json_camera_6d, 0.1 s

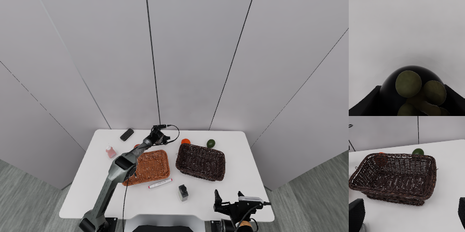R 237 342 658, -2 -36 93, 99 9 5, 100. L -115 183 1077, -7 34 94, 99 -11 11, 60. Camera 1000, 1 -66 -75
{"right": {"position": [0.237, 0.342, 0.658], "rotation": [0.103, -0.928, -0.357, 0.994, 0.090, 0.054], "gripper": 0.100}, "left": {"position": [-0.115, 0.183, 1.077], "rotation": [-0.146, -0.933, 0.330, 0.987, -0.113, 0.115], "gripper": 0.060}}

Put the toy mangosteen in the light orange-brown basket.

{"right": {"position": [0.237, 0.342, 0.658], "rotation": [0.103, -0.928, -0.357, 0.994, 0.090, 0.054], "gripper": 0.100}, "left": {"position": [-0.123, 0.171, 1.012], "rotation": [-0.156, -0.931, 0.331, 0.988, -0.140, 0.071], "gripper": 0.019}}
